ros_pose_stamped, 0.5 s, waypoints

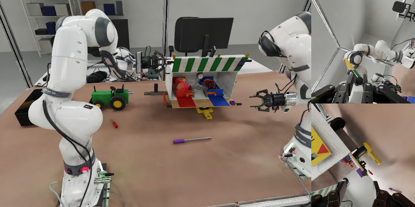R 341 -443 130, 32 92 -23, -60 1 -80, 53. L 427 84 382, -57 -80 20, -36 2 -93, 19. Camera -546 287 723, 84 -11 -53, -13 -99 1
right_pose: {position: {x: 0.3409, y: -0.4430, z: 0.1302}, orientation: {x: -0.698, y: 0.356, z: 0.081, w: 0.616}}
right_gripper: {position: 0.0532}
left_pose: {position: {x: 0.4273, y: 0.0841, z: 0.3818}, orientation: {x: -0.096, y: -0.625, z: 0.692, w: 0.348}}
left_gripper: {position: 0.0188}

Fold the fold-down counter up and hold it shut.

right_pose: {position: {x: 0.3408, y: -0.4407, z: 0.1151}, orientation: {x: -0.685, y: 0.361, z: 0.112, w: 0.623}}
left_pose: {position: {x: 0.4273, y: 0.0843, z: 0.3818}, orientation: {x: -0.096, y: -0.625, z: 0.692, w: 0.348}}
left_gripper: {position: 0.0186}
